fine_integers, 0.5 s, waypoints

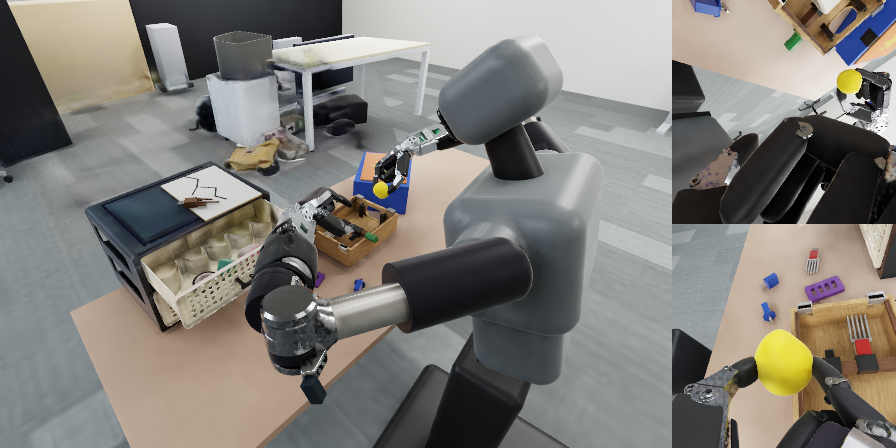R 347 -122 186, -9 77 -63, 97 -7 -22, 36, tips 23 17 162, 9 64 151, -2 34 79, -16 33 80, -26 24 71. L 298 92 241, -25 -78 -57, 66 -57 49, 44, tips -23 13 163, -11 67 149, 2 34 81, 17 33 81, 27 23 72. Camera -56 613 679, 49 -64 -59, -80 -61 0
34739,-12213,18601,-17808,-14976,-6066,3616,2280,1718,16153,931,6354,15052,-193,3398,7939,-1615,3330,7989,-2569,2432,7127,29755,9164,24145,21539,6993,-6909,4404,-2309,1293,16328,-1052,6708,14906,156,3385,8098,1699,3256,8059,2655,2332,7182

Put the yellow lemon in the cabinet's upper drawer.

34765,-12933,20119,-17680,-14310,-6812,0,2280,1713,16155,931,6349,15051,-193,3398,7939,-1615,3330,7988,-2569,2433,7125,29751,9141,24138,21527,6988,-6904,4974,-2309,1313,16325,-1050,6646,14901,155,3387,8093,1699,3256,8059,2655,2333,7182
